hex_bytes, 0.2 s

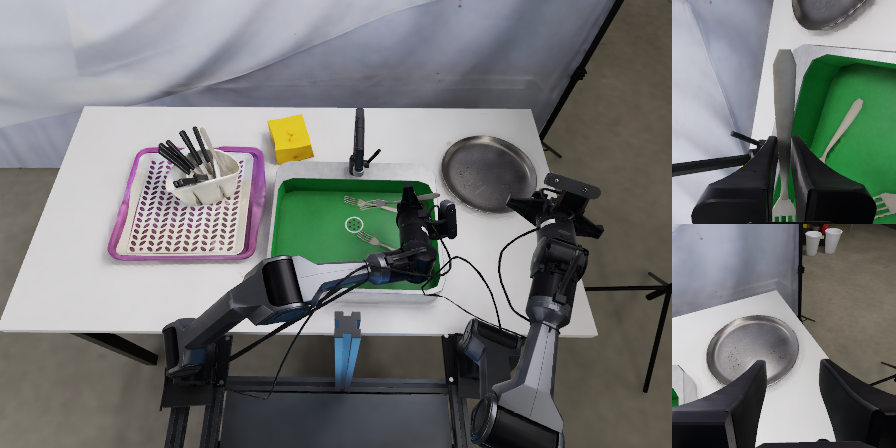R 417 686 419, 37 50 78, 91 -1 -42, 39. L 166 811 489, 7 48 88, 18 86 -48, 10. Camera 974, 0 88 47, 100 0 0

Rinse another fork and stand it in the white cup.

8008008008008008009868397E682488B84F7F6FFF
